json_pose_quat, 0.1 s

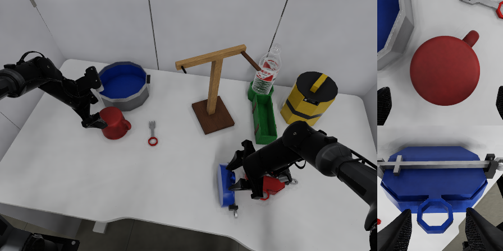R 255 -123 111, -13 49 -86, -98 -21 2, 49. L 392 301 112, 19 -28 -94, -80 -60 1, 99. Camera 20 -46 716, 52 9 -85, 17 -98 0
{"right": {"position": [0.255, -0.123, 0.111], "rotation": [0.156, -0.748, 0.609, 0.212], "gripper": 0.049}, "left": {"position": [0.392, 0.301, 0.112], "rotation": [0.082, 0.882, -0.439, 0.151], "gripper": 0.099}}

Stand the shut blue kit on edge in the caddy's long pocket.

{"right": {"position": [0.256, -0.124, 0.112], "rotation": [0.156, -0.750, 0.608, 0.210], "gripper": 0.050}, "left": {"position": [0.392, 0.301, 0.113], "gripper": 0.100}}
